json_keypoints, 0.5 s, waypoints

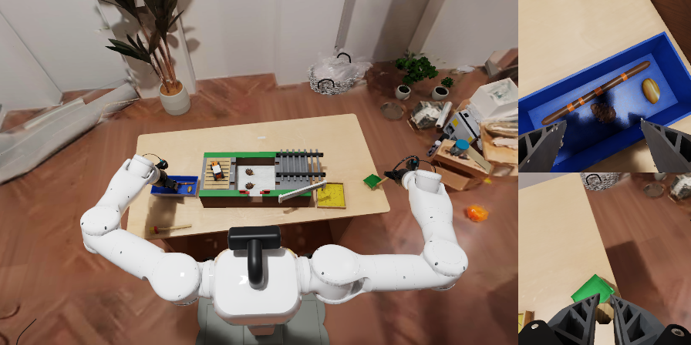R 454 -578 162, 64 -1 -76, -20 -96 -17, 12. L 506 392 84, 29 -17 -94, -50 -86 0, 62. Camera -173 -20 1273, 52 0 -86, -4 -100 -2
{"right": {"points": [376.6, -577.5, 253.8, 457.2, -562.7, 164.7, 450.7, -593.5, 159.4]}, "left": {"points": [470.6, 412.5, 196.9, 485.3, 357.0, 83.9, 526.5, 427.5, 84.1]}}

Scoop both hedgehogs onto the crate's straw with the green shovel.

{"right": {"points": [395.6, -542.8, 309.9, 474.5, -525.9, 220.6, 472.5, -545.5, 217.3]}, "left": {"points": [470.5, 412.6, 196.8, 485.1, 357.1, 83.8, 526.4, 427.7, 84.0]}}
